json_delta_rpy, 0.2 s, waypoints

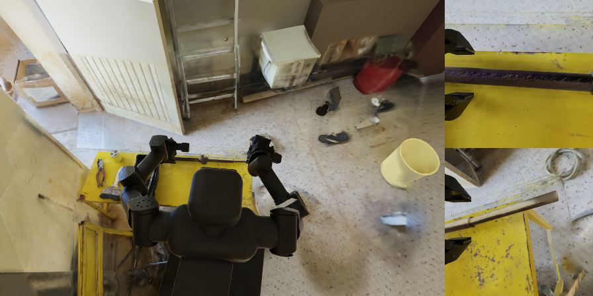R 491 -152 148, 23 28 -93, -97 18 -19, 46. L 528 306 24, 7 -7 -99, -100 -1 -7, 52. Camera -172 -31 1370, 51 2 -86, 6 -100 1

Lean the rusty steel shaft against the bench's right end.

{"right": {"position": {"x": 0.0, "y": 0.0, "z": -0.1}, "grip": 0.45}, "left": {"rotation": {"roll": -0.2, "pitch": 0.0, "yaw": 0.2}, "grip": 0.11}}
